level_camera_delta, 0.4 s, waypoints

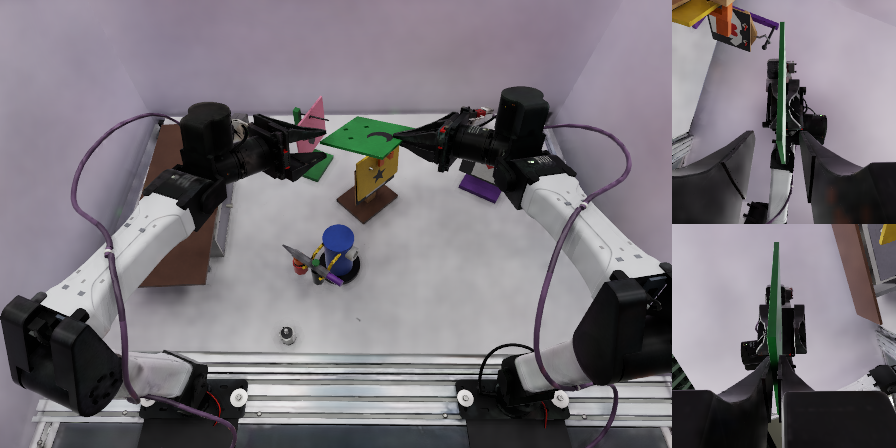R 101 497 500, -84 19 50, 0 94 -35, 5. L -46 495 486, 73 26 63, 1 -93 37, 39. Camera 827, -2 84 54, 100 3 0

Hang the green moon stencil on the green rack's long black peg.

R500499499500500500495 L509500511502499499499
